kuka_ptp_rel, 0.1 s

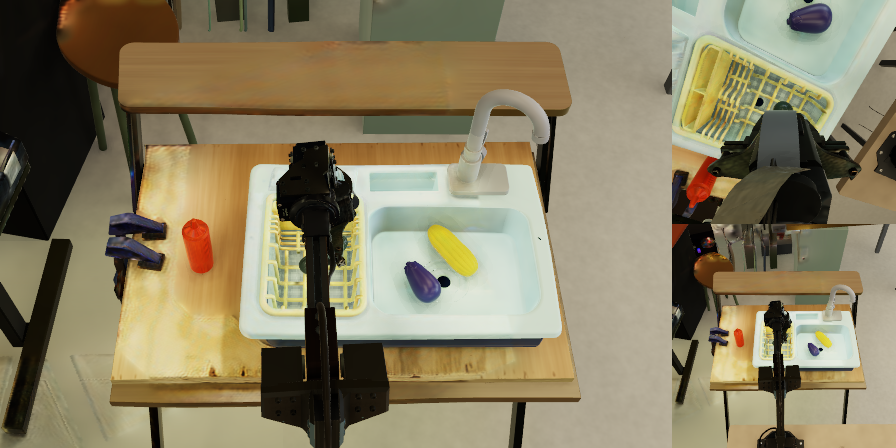R joints 4 12 -10 -6 88 67, 355 5 108, -6 -12 -99, -89 -44 10, 20. Camera -174 8 939, 56 -2 -83, 1 -100 2

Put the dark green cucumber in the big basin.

PTP_REL {A1 -1.73, A2 0.43, A3 -0.40, A4 0.43, A5 0.35, A6 -1.40}
GRIP(0.0)
